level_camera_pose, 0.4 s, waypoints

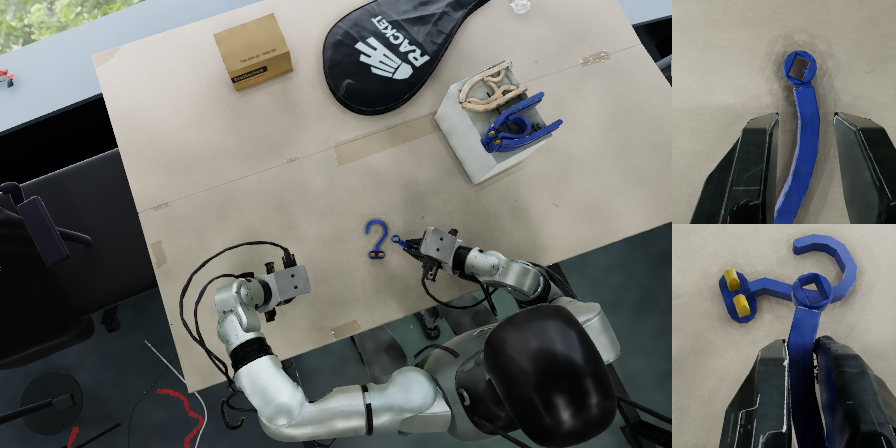R 146 893 117, -76 59 28, 35 0 94, 11. L -87 892 36, 41 90 12, 29 0 -96, 21. Camera 942, 0 98 18, 100 0 0
R537723279424559528535500594011 L478723259541590512529500404021

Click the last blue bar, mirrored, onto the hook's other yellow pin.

R539725276428564526533500594000 L478723259542590512529500404022
